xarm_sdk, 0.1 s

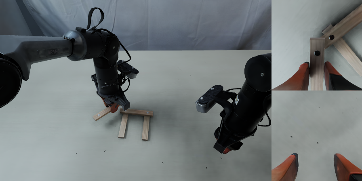R 218 -226 84, -2 -1 -100, 67 -74 -1, 43. L 360 77 48, -1 1 -100, -75 -66 0, 16. Camera -12 -2 497, 70 1 -71, 0 -100 -1
right.set_servo_cartesian([217.6, -225.6, 84.1, -179.7, 1.2, 42.4])
right.set_gripper_position(370)
left.set_servo_cartesian([360.0, 77.3, 47.9, 179.8, 1.0, -48.7])
left.set_gripper_position(136)

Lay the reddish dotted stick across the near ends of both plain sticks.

right.set_servo_cartesian([217.6, -225.8, 84.1, -179.8, 1.2, 42.4])
right.set_gripper_position(371)
left.set_servo_cartesian([335.3, 56.2, 53.8, 179.5, 1.2, -61.2])
left.set_gripper_position(0)
